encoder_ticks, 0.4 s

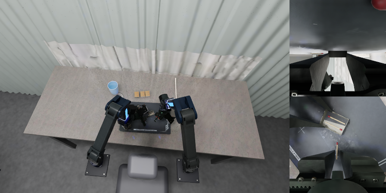R joints 19 132 71 -22 -13 147, 351 -90 29, -1 26 -97, 79 -58 -16, 11. L joints -24 147 53 58 30 23, 368 -12 16, 40 -75 -53, 88 47 0, 31. Camera -100 -21 1161, 48 3 -88, 6 -100 0
2263,3555,2853,1792,1898,3716,11,1777,3723,2648,2710,2393,2306,31

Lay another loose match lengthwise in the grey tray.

2266,3562,2848,1805,1894,3736,11,1777,3723,2648,2710,2393,2306,21
